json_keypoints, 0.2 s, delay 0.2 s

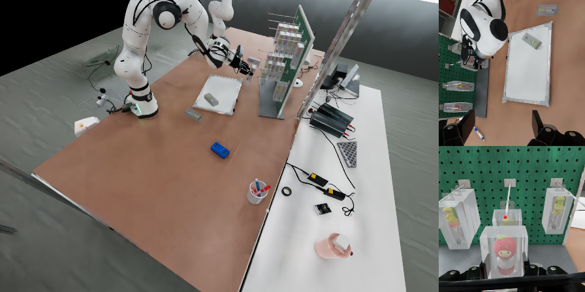R 538 0 215, 85 31 -42, 35 -94 3, 45. L 38 81 497, 62 -19 -76, -78 -27 -57, 75. Camera 851 -1152 876, -24 55 -80, 88 47 6
{"right": {"points": [435.9, -36.9, 265.6, 526.8, 30.5, 214.1, 549.7, -30.9, 215.8]}, "left": {"points": [-36.5, 103.1, 589.0, 0.7, 68.1, 470.4, 74.9, 93.5, 524.4]}}

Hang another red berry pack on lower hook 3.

{"right": {"points": [442.7, -34.6, 262.7, 540.9, 13.8, 212.0, 549.6, -9.8, 212.6]}, "left": {"points": [-36.2, 103.0, 588.9, 0.8, 68.0, 470.2, 75.4, 93.5, 524.5]}}
